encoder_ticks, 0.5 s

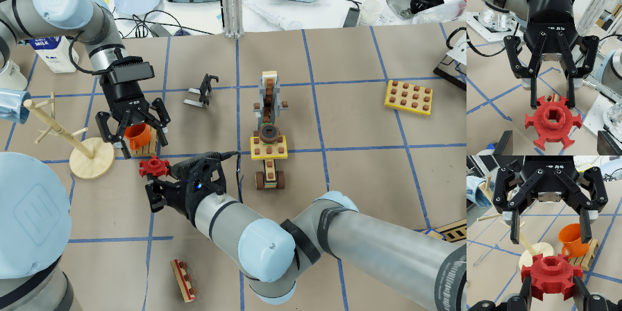R joints 126 -72 127 -208 -79 22, 403 155 229, 58 67 -46, 52 -74 -42, 43. L joints -87 -125 -68 -139 74 143, 455 187 237, -83 -32 -45, -52 74 43, 82. Camera 177 -20 802, 42 4 -91, -2 -100 -5
3486,1233,3488,-313,1149,2294,43,1056,631,1275,464,2890,3674,82

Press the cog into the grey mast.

3486,1233,3488,-313,1149,2294,3,1059,623,1295,453,2891,3675,82
